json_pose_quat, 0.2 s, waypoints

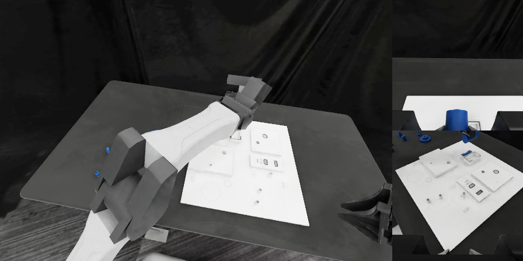R 287 -334 116, 48 64 -59, 79 -61 -2, 30. L 559 -48 101, 82 -2 -57, 0 -100 2, 30. Camera 128 34 548, 61 6 -79, 17 -98 5
{"right": {"position": [0.287, -0.334, 0.116], "rotation": [0.207, -0.804, -0.387, -0.401], "gripper": 0.030}, "left": {"position": [0.559, -0.048, 0.101], "rotation": [0.011, 0.886, 0.004, 0.464], "gripper": 0.030}}

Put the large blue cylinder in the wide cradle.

{"right": {"rotation": [0.206, -0.804, -0.388, -0.401]}, "left": {"position": [0.551, -0.081, 0.083], "rotation": [-0.003, 0.899, 0.002, 0.437], "gripper": 0.000}}
